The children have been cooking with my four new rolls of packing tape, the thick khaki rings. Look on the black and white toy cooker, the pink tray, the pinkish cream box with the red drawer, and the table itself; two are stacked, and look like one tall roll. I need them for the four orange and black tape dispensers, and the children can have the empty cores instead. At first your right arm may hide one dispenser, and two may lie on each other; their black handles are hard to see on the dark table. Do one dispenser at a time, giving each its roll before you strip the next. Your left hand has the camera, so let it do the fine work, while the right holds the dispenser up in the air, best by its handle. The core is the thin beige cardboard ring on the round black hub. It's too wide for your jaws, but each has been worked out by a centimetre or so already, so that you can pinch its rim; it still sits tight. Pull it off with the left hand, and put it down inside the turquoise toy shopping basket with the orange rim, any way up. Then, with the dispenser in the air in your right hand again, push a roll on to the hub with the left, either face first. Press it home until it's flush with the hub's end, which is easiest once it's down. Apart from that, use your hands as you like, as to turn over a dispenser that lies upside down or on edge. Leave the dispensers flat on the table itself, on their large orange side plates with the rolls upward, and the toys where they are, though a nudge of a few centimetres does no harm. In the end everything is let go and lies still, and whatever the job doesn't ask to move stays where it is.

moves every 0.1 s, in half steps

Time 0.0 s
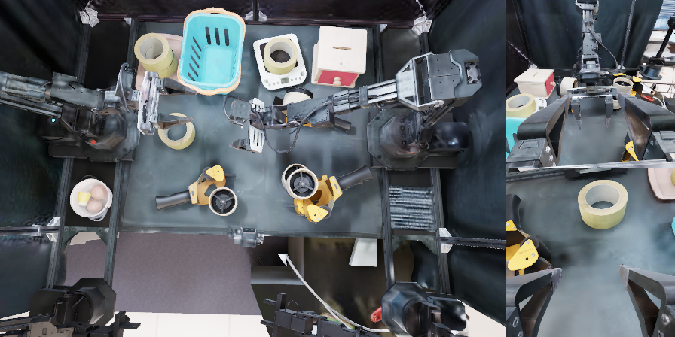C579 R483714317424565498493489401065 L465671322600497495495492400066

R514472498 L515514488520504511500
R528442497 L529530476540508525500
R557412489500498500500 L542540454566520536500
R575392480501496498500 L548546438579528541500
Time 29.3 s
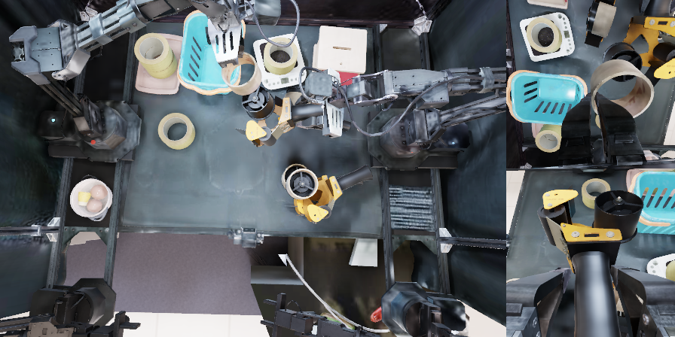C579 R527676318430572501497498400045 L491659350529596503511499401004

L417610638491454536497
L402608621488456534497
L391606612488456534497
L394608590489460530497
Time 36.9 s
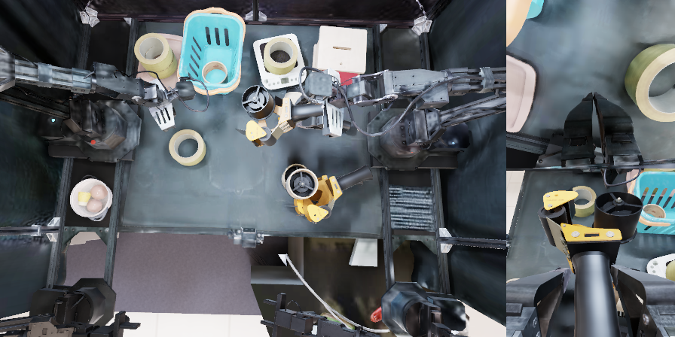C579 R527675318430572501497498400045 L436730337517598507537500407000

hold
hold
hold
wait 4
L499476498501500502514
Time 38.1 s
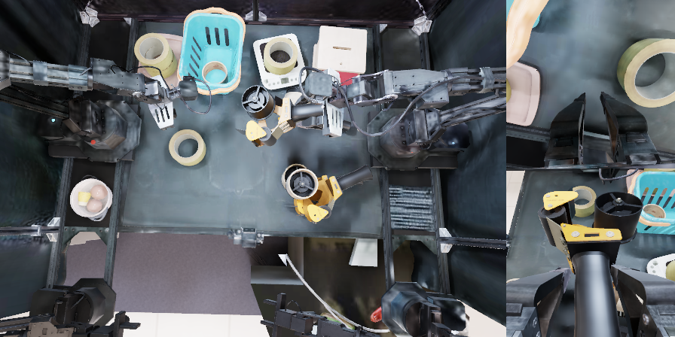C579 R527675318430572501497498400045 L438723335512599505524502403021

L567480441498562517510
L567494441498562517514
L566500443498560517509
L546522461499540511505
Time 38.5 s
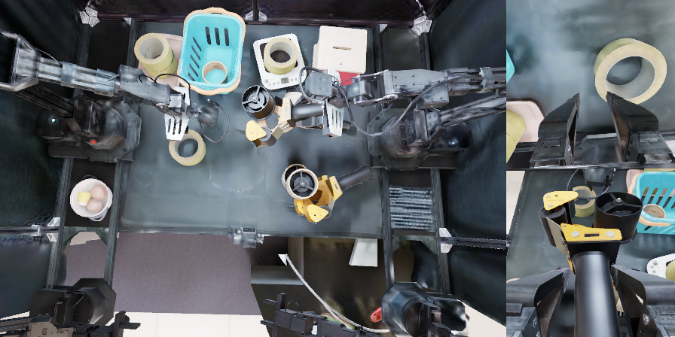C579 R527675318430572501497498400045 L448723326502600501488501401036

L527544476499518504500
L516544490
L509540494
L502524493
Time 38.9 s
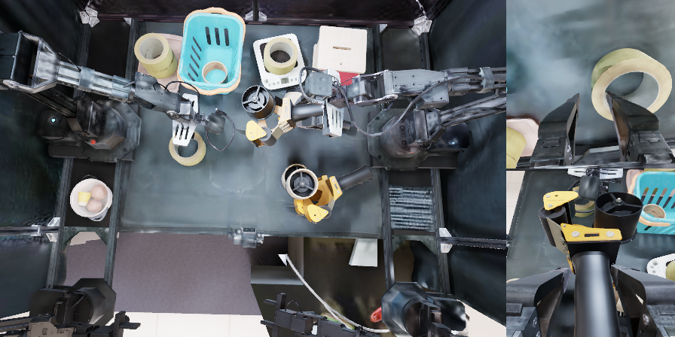C579 R527675318430572501497498400045 L451730325502600501484501401036

L502510493
L500504494
L498502494
L498502492
L498500494
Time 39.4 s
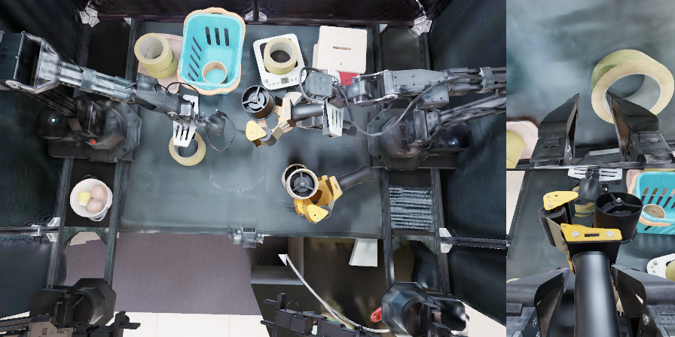C579 R527675318430572501497498400045 L451730324502600501483501401036

L501500496
L499500496
L501500498500500500463
L501500498500502500463
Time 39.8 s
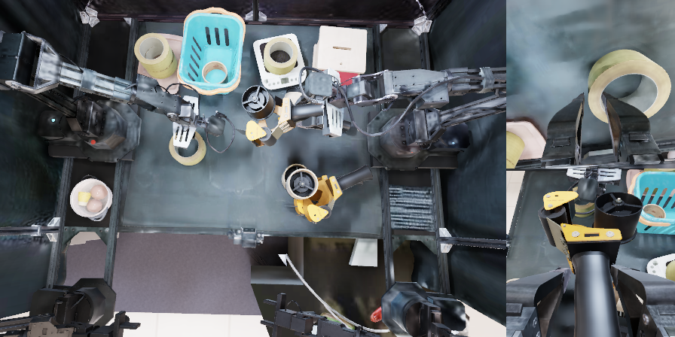C579 R527675318430572501497498400045 L451730324502600501483501401023

L500500500500500500477
L501500502500500500483
L501500502500500500483
L498500501500500500483
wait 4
L499466502
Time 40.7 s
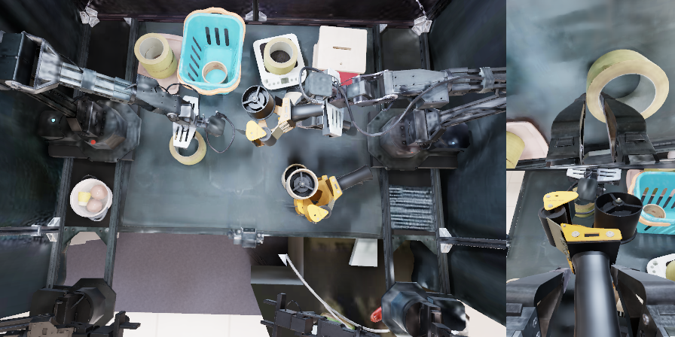C579 R527675318430572501497498400045 L450730324501600501483501402018

L499430502
L466408530
L436404556
L443396575495492495490
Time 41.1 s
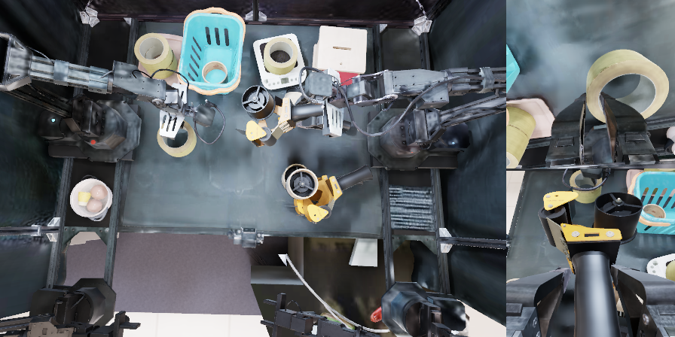C579 R527675318430572501497498400045 L443716329501600500481500402018

L460390577489484499490
L530378558482480496490
L587368545480480493490
L619366543477484492490
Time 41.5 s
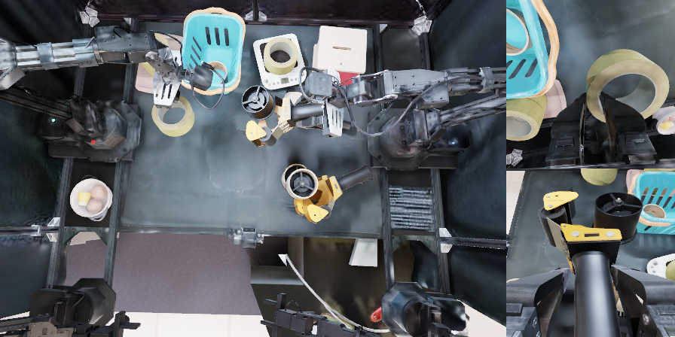C579 R527675318430572501497498400045 L448697339502600491491491401018

L624364546475488492490
R481512507502506508490 L617364558475490490490
R464526514504512515490 L610364564474492488490
R452542507504508524490 L602374564477496485490
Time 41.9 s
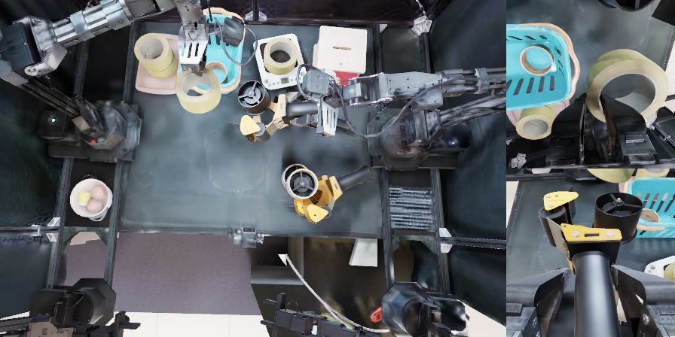C579 R523677320426567506491498400045 L468675349507597476496476403018

R453550494503502526490 L596382559479502485490
R463544479500494523490 L607418513487504489490
R476536473498492517490 L619450466494502491490
R490522480501492510490 L594486450498504492490
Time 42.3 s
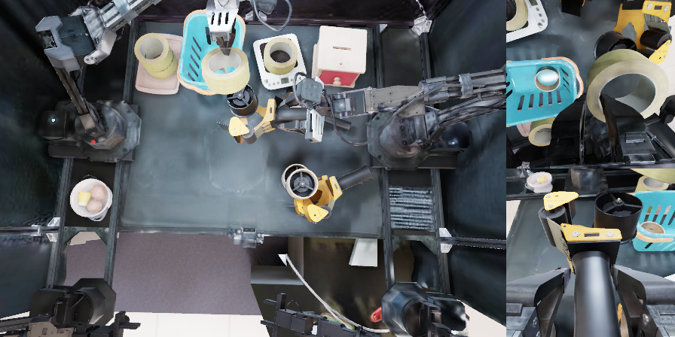C579 R517683319418557506491496400045 L484665354510595469497470405018

R498514486501494504490 L559508451498506494490
R504510491 L525506477498502494490
R504508493 L511494495
R504510493 L503490497
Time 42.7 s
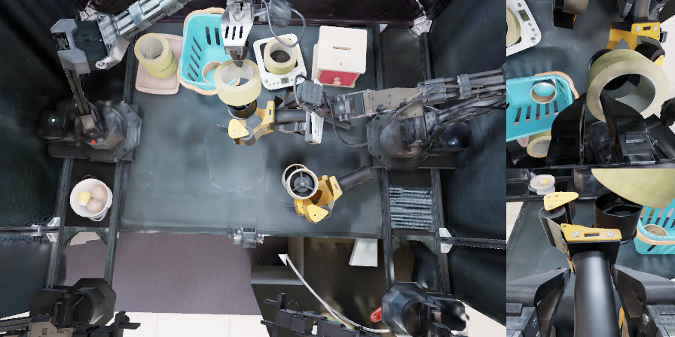C579 R516683318417555504493497400045 L492668348511594469493469405018

R504508493 L501488498
R502506493 L499488496
R503506495 L499488498
L499488498
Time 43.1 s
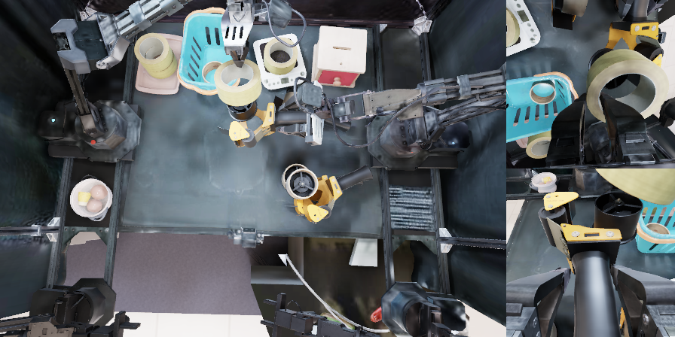C579 R516684317417555504493497400045 L492668348511594468493469405018

L498490499
L498490501
L498488501
L498490501
L498490501
L498492501
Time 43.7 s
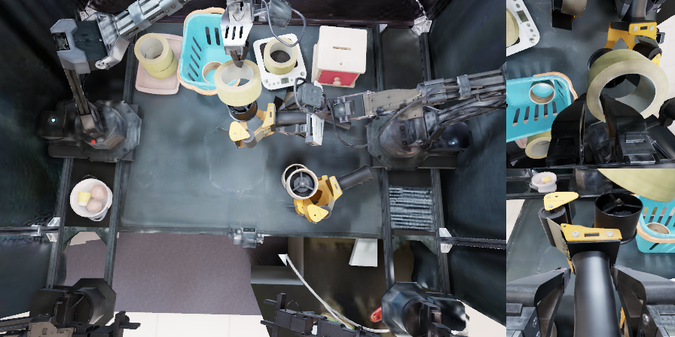C579 R517684317417555504493497400045 L492667347511594468493468405018

L498492501
L500496500
hold
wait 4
L500524500502502499490
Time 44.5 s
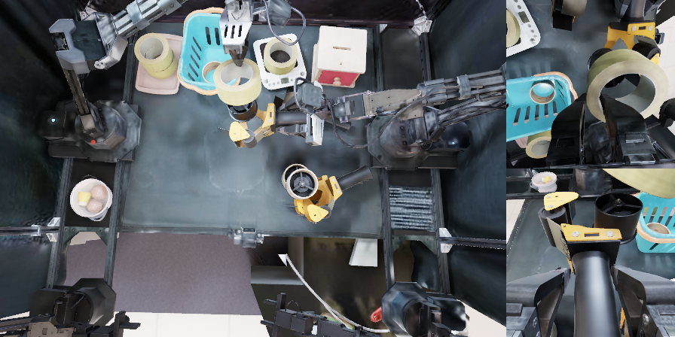C579 R517684317417555504493497400045 L492667347512594468493469405018

L497548503
L496554501
L499550498
L499536490
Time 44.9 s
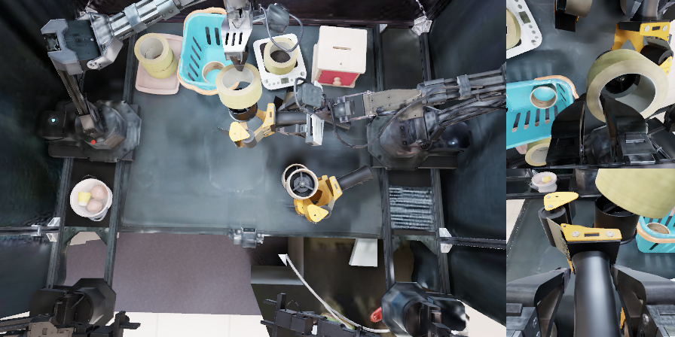C579 R517684317417555504493497400045 L492673348513594469494470405018

L497524480
L497516472
L497510466
L495508466513502503490
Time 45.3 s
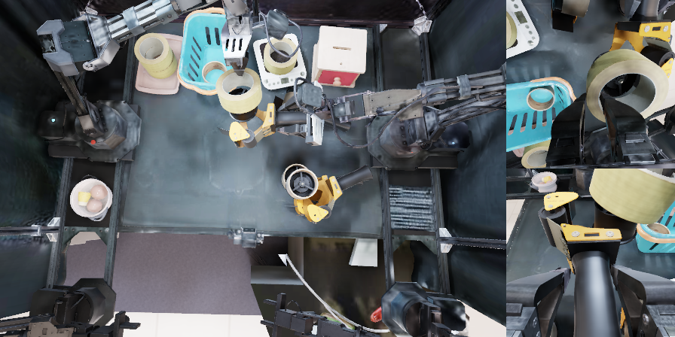C579 R517684317417555504493497400045 L492675346514594469494470405018

L497506472527500501490
L498506476535498501490
L498508478538498502490
L498514484534496503490
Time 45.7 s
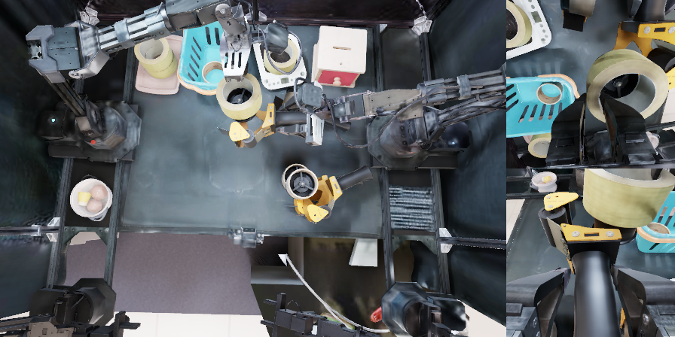C579 R517685317417556504493497400045 L492674342515598490496490401018

L499518488530498502490
L498518494518498504490
L498512494509500504490
L498512499
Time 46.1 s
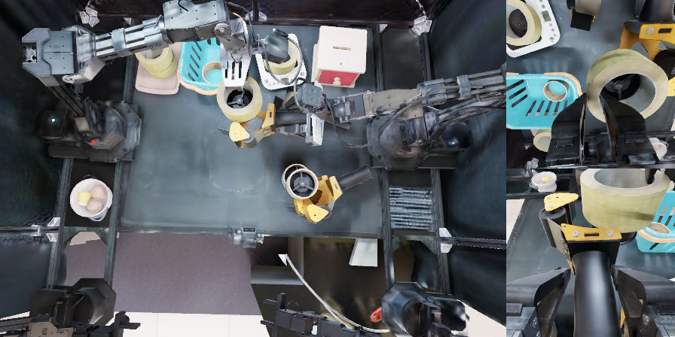C579 R517685317417556504493497400045 L492675341515599499497499400018

L497512497
L497510497
L497510497
L499508496
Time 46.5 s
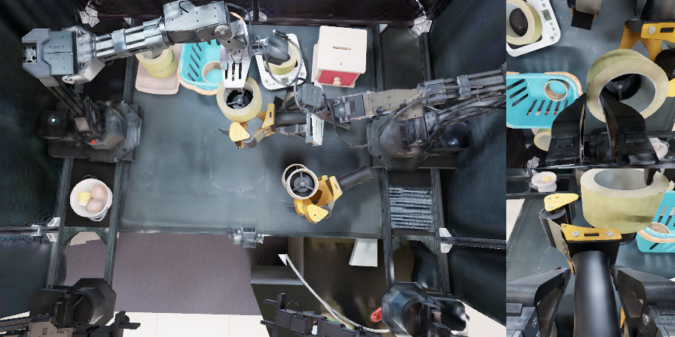C579 R517685317417556504493497400045 L492676341514599500497501400018

L499508498
L499506498
L501504498
hold
L501504498
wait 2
L501510496510500499490
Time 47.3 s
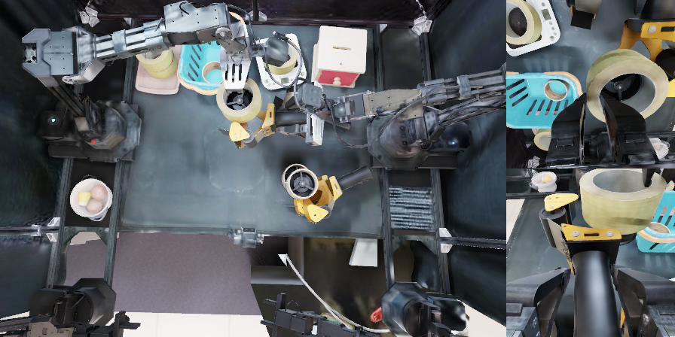C579 R517685317417556504493497400045 L492676341514599501497501400018

L499518490520500499490
L499520490522500496490
R498496501 L499518490516500498490
R498494499 L501520502494502502490
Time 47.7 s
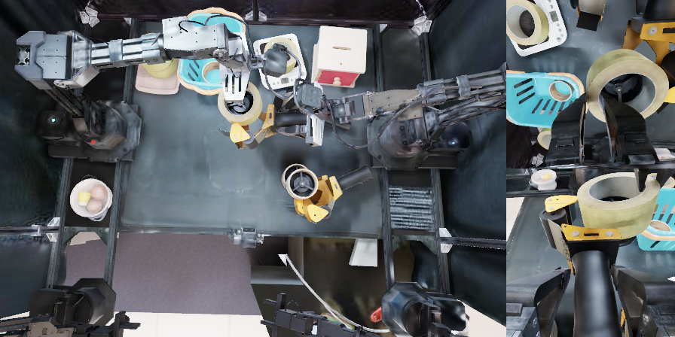C579 R517685317418556503493496400045 L492678340516598511498511401018

R498492501 L501522510474506503490
R497492503 L501524504486502504490
R497494505 L502522499509498502490
R498492501 L501520498507500502490
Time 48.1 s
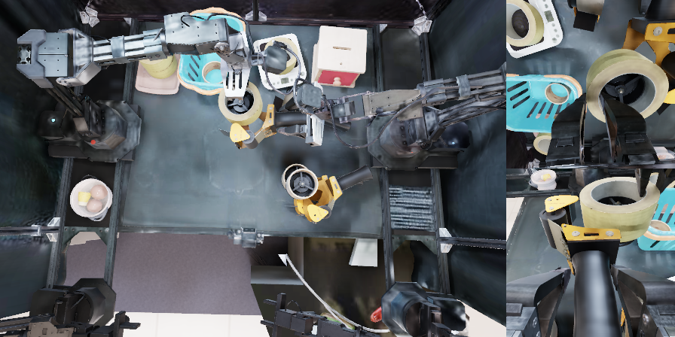C579 R517686317418556504493496400045 L492681340516598506498507400018

R498492499 L500518500493504504490
R498494501 L499512502488502503490
R498496501 L501512502492502502490
R498496501 L500510500
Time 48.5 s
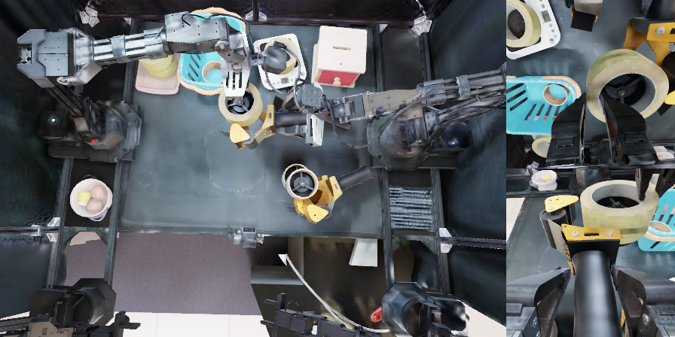C579 R517685317417556503494496400045 L492682341516599503497504400018

R498496501 L500508500
L500510500
L500510500
L500510500
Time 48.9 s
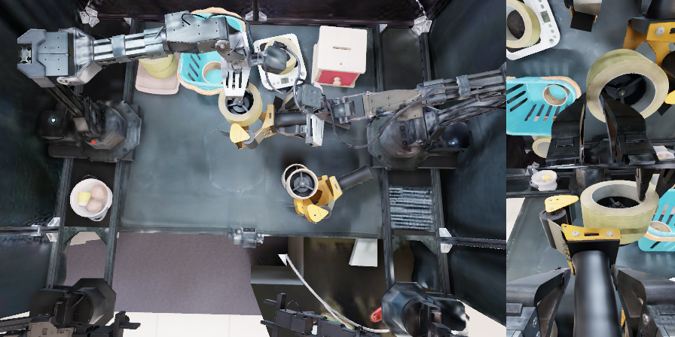C579 R517685317417556503494496400045 L492682341516599503497503400018

L500508500
L500506500
L498504501
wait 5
L498500501501498502514
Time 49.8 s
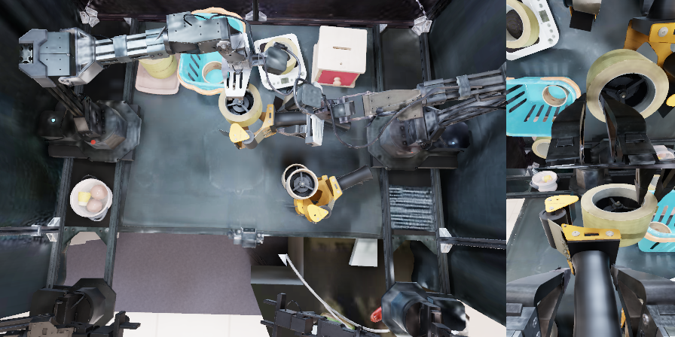C579 R517685317417556503494497400045 L492683341515599502496503400018

L500500500501500502512
L502498499500500500510
L502496499
L502496499
L504496499
L496470499
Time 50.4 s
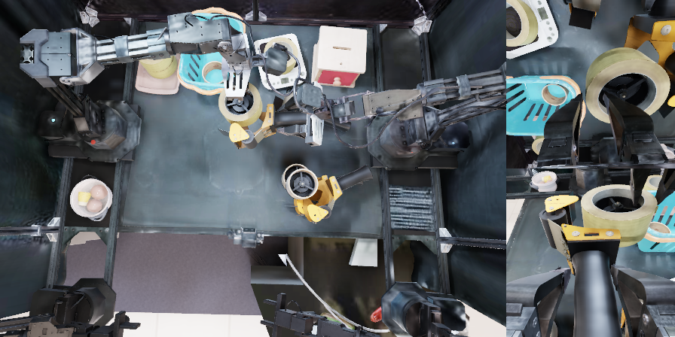C579 R516685317417556504493496400045 L492683341514599502496503400028

L491444498
L488430501
L488430501
R470508496500498500490 L492450502
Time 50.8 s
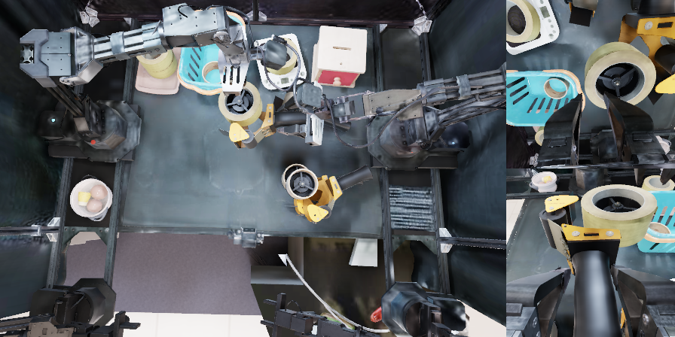C579 R516684317417555503494497400045 L490675340513599502496502400028

R436514492500496500490 L495468503
R390532490498494499490 L497478503
R361552489498492499490 L497482503
R351570494498494499490 L499482502
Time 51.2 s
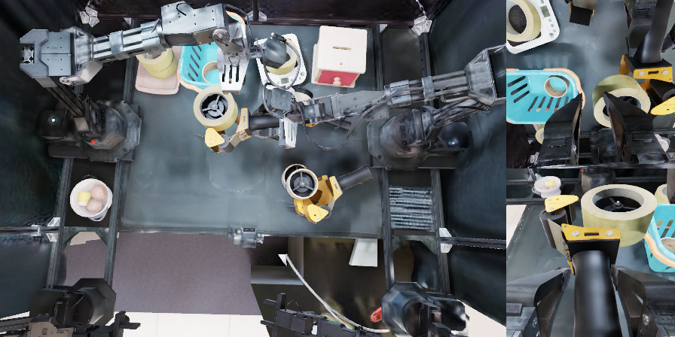C579 R497689316416555500498496400045 L490674340513599502496502400028

R352584498496496501490 L499482504
R362600502 L499482502
R369604504499496502490 L499488504
R400602506 L499492502
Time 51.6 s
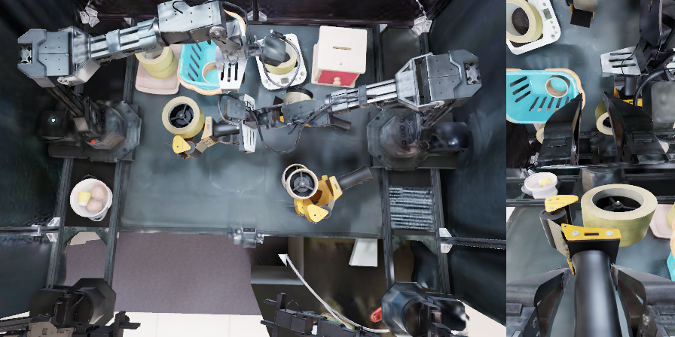C579 R473706316416554497500496400045 L490672340514599502496503400028

R425594505
R458582505
R480578503
R494564502495504503490 L472508481503490497506
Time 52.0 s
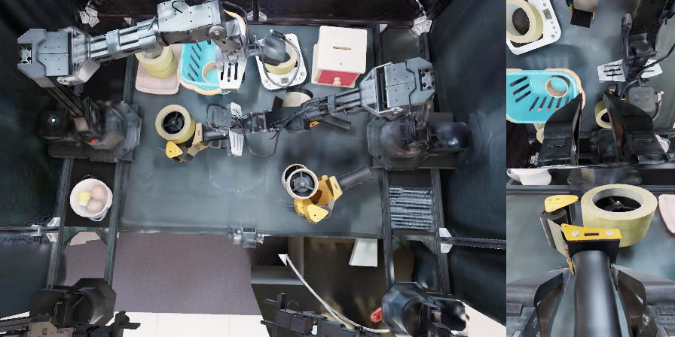C579 R466720317416554497502497400045 L489672340515599502497503400029

R498556501 L445514463506480492506
R502550501 L403536437509472487513
R508552500 L375558426510470485510
R511546501 L356584435509470481514
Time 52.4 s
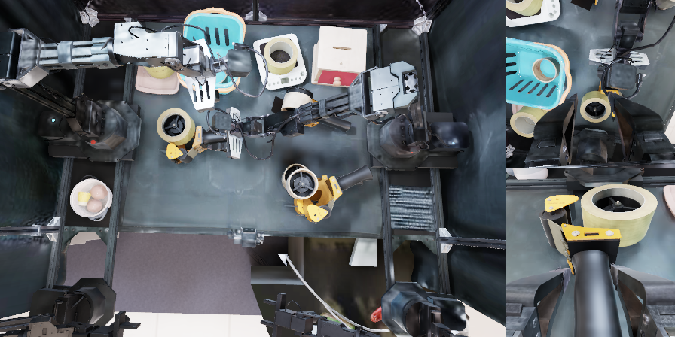C579 R464727317415552497501495400045 L476674332522597510514506401042

R511542501 L350602449507472480510
R513532501 L354624466503476481513
R515528500500500494490 L360634479501482479509
R517526502500502492490 L381642490500488484510
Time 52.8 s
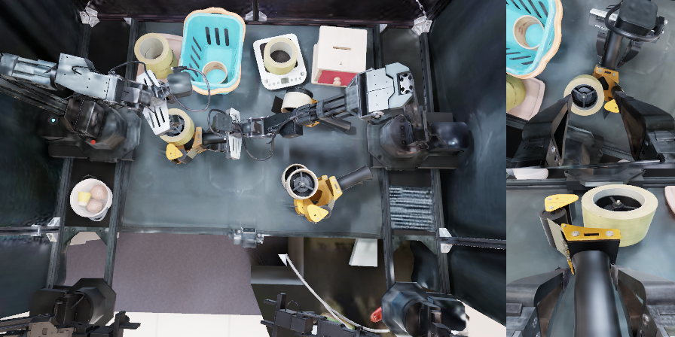C579 R463729317413550497501496400045 L447693325537592515534502406059

R516524500500502492490 L400644496498492486507
R516524500498502492521 L438624500
R516524500498500492521 L468604502
R516524500498500492516 L486570504504502507500
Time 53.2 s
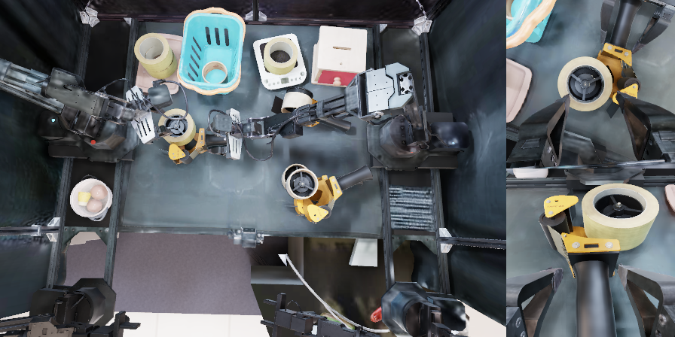C579 R464730317414551497501496400063 L438709324544589515537497407064

R513520501498500494500 L488544503506502509500
R511516501 L490530503504502509500
R507508502 L490526503505502511500
L490524503505502511500
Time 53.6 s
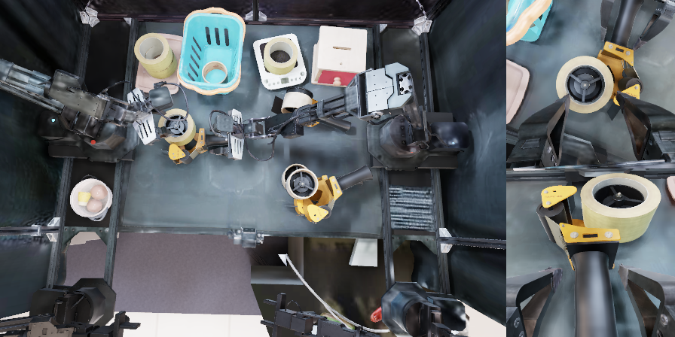C579 R465732317415553497501495400064 L438711324544589515537497407064

L489524505505502511500
L490518503504502507500
L494512502
L498506499
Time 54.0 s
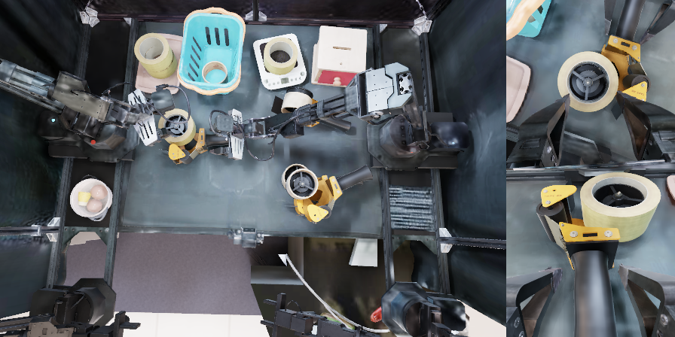C579 R465732317415553497501495400064 L437713325541590516537500407064

L499502498
hold
hold
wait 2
L500526506498496501500
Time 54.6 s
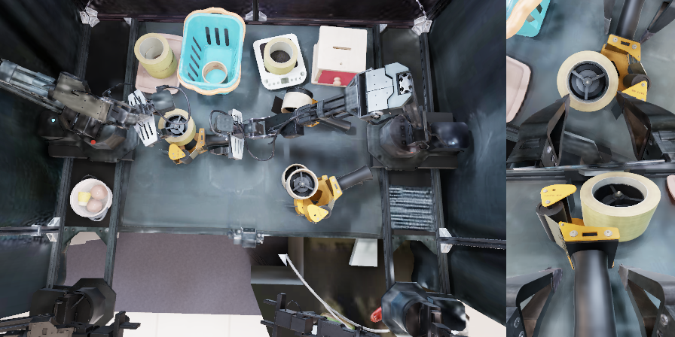C579 R466732317415553497501495400064 L437714324540590516536500407064

L497552513498494499500
L497558513500494500500
L497552511
L500542506
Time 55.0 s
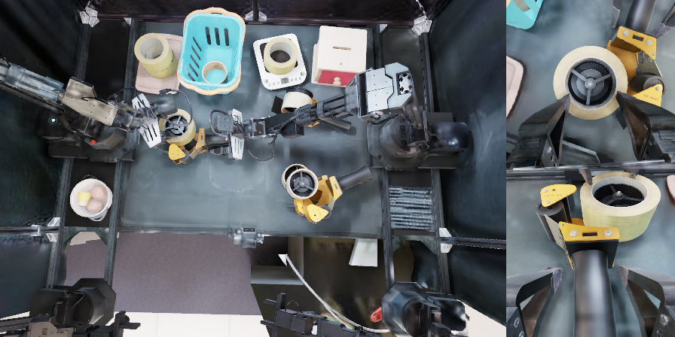C579 R466732317415553497501495400064 L436723326540590517539500408064

L499538504
L499524504
L497514505
L493510506
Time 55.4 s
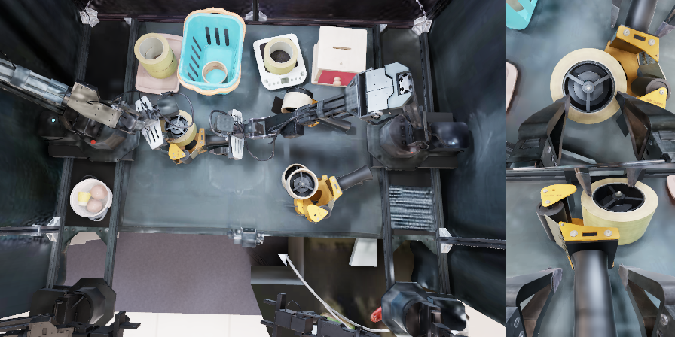C579 R466732317415553497501495400064 L438726325542589516538499407064

L493508506
L491508506
L491510506
L491510506
L493508506
L493508506
L493508504
L493508506
L493508506
L493508506
L491508506
L493508504
L493508506
L493508506
L493508506
L493508504
L493508504
R499470504 L493476506
R501436510 L495442505
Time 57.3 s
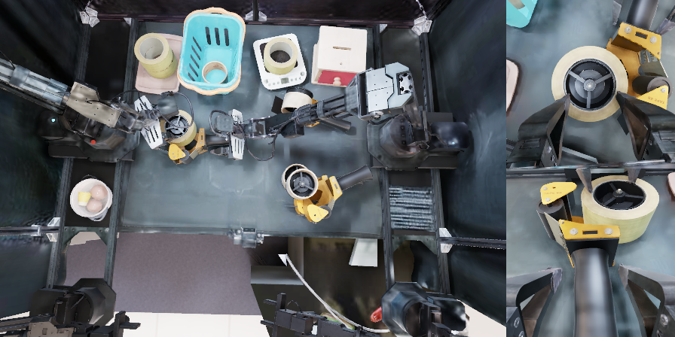C579 R466731317416554496501495400064 L436724326540590517538501408064

R511396489499498498500 L520400505498502501495
R522372465500494500500 L551370499495504495495
R550386416501488496500 L580358506494508491487
R573410377501482489500 L598354509493514489490
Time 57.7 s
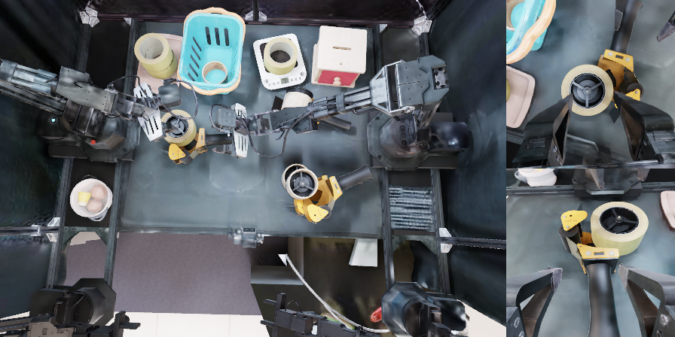C579 R471714311418557494503494400064 L444705326541590513532500405054

R594426355501478487500 L605352520494518487486
R606432360501478487500 L606348526494520485490
R619436379503480487500 L600344535497524480486
R630442391503482487500 L594342541500526475490
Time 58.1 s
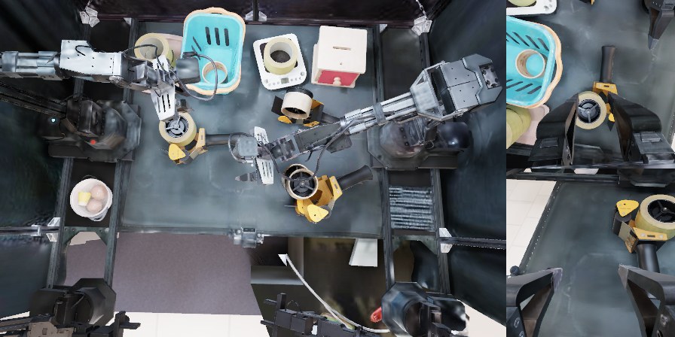C579 R490703289425564485514493401064 L461682331548588505517497402036

R640448403503482489500 L583348546504524474488
R649456413505482486500 L571354547505524474492
R656460432507482488500 L551384538506518478493
R661466443507484488500 L537410530505514480500
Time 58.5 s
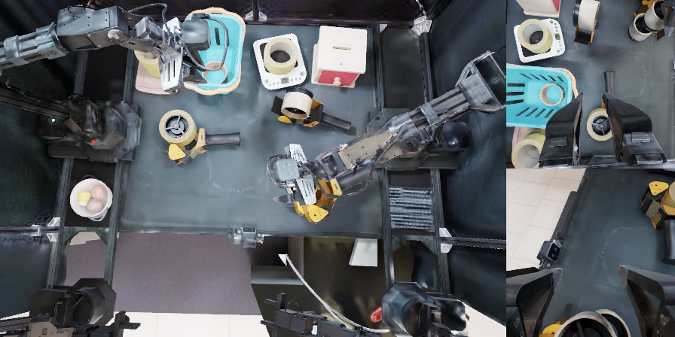C579 R515695275431570479523493403064 L473663338557582501503499400025

R666476464507484488500 L521442515503508487500
R670484478509484487500 L508460508501502489500
R672496500511484487500 L503470503500500492500
R670504517511484487500 L502474501500500492500
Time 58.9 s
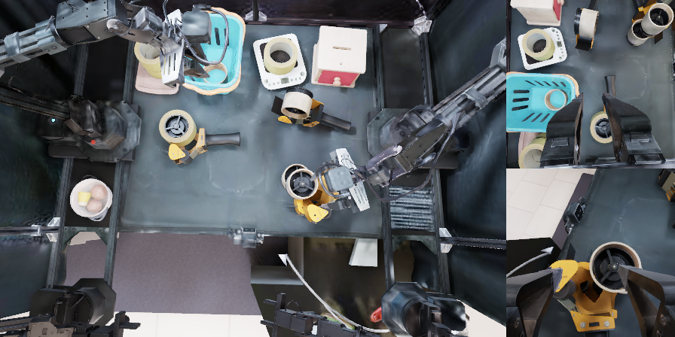C579 R545691271438575476530494405064 L474660339559581500501499400025

R664516541511486489500 L503474503500500492500
R656528558514488490500 L503474503500500492500
R620548561514488492500 L501478502500500494500
R584564558513488493500 L500486500
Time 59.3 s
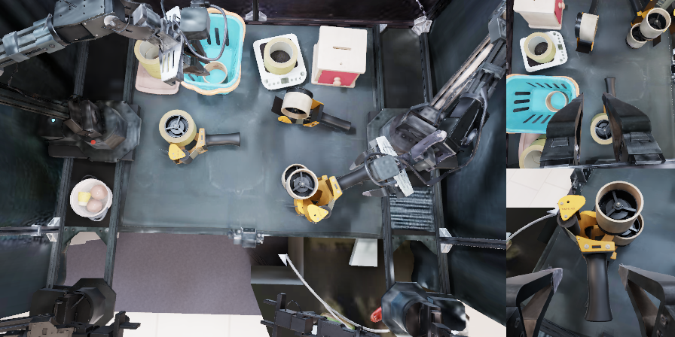C579 R570695280444579475537496407064 L475658339561580500501499400025

R530566534511494495500 L500490500
R496560509507498496500 L501496502
R489540497506498498500
R490524501506500498500
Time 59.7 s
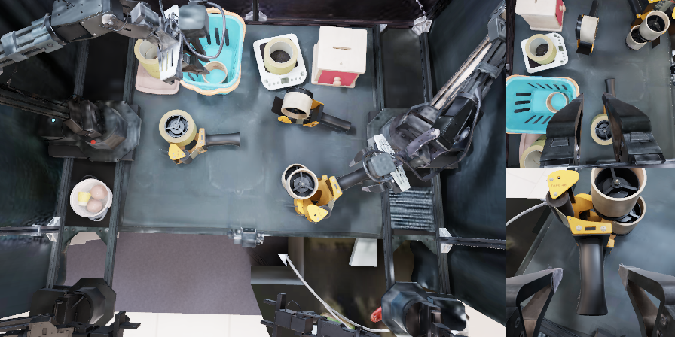C579 R571703283445580475538497408064 L475657339561579500501499400025

R498514501508498498500
R498510501508500498500
R499512502508500498500
R498510501506498498500
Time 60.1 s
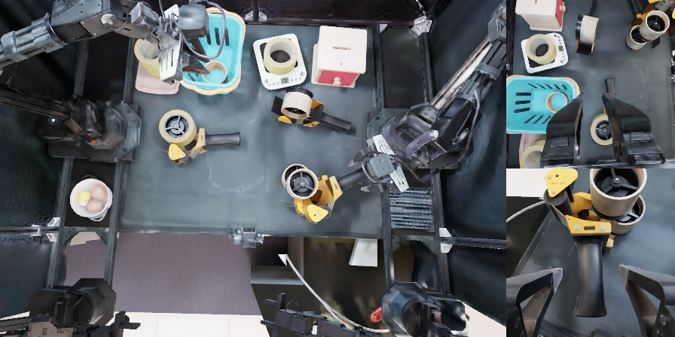C579 R571703283445580476538498408064 L475657339561579500501499400025

R499508498
R499504498
hold
hold
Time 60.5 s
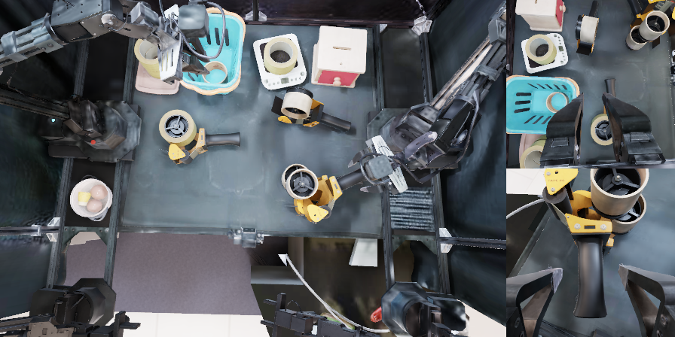C579 R571704283446581477538499408064 L475657339561579500501499400025

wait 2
R486520495
R472538489
R461552487
R460558488
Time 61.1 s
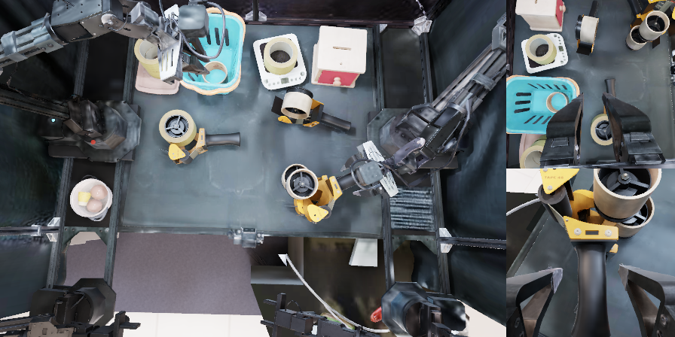C579 R567711280446581477540500408064 L475657339561579500501499400025

R466550490
R471542493
R482522496
R492510500
